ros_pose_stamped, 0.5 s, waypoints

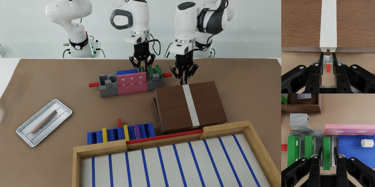R 339 6 104, 38 6 -92, 17 -99 0, 29. L 443 200 139, 35 8 -93, 17 -98 -2, 19. Camera 1060 -13 860, -60 1 -80, 1 100 0
right_pose: {position: {x: 0.3390, y: 0.0064, z: 0.1044}, orientation: {x: -0.977, y: -0.085, z: -0.195, w: 0.016}}
right_gripper: {position: 0.0288}
left_pose: {position: {x: 0.4430, y: 0.1997, z: 0.1391}, orientation: {x: -0.980, y: -0.083, z: -0.180, w: 0.026}}
left_gripper: {position: 0.0189}

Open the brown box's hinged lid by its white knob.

right_pose: {position: {x: 0.3345, y: 0.0068, z: 0.1108}, orientation: {x: -0.978, y: -0.085, z: -0.191, w: 0.017}}
right_gripper: {position: 0.0282}
left_pose: {position: {x: 0.5267, y: 0.2105, z: 0.2389}, orientation: {x: -0.982, y: -0.079, z: -0.170, w: 0.016}}
left_gripper: {position: 0.0001}
